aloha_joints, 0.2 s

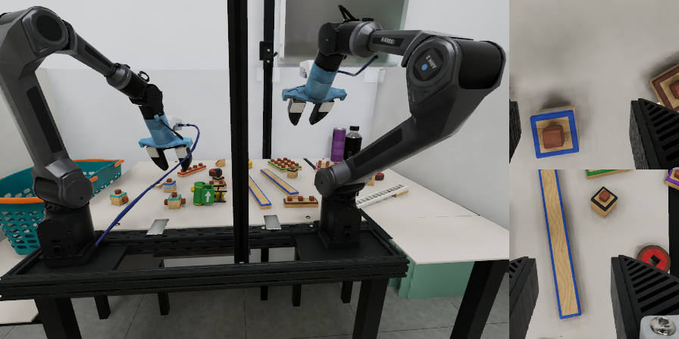R joints 15 41 -49 -8 61 12, 213 -258 236, 66 6 -75, 8 -100 0, 39. L joints -31 84 -50 3 38 -14, 294 134 79, 35 -15 -93, -29 -95 5, 59. Camera -494 -54 318, 95 -8 -31, -9 -100 0
[-0.537, 1.463, -0.865, 0.054, 0.662, -0.253, 0.61, 0.255, 0.715, -0.851, -0.137, 1.068, 0.204, 0.41]

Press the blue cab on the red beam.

[-0.536, 1.473, -0.850, 0.090, 0.691, -0.325, 0.62, 0.255, 0.715, -0.851, -0.137, 1.068, 0.204, 0.41]
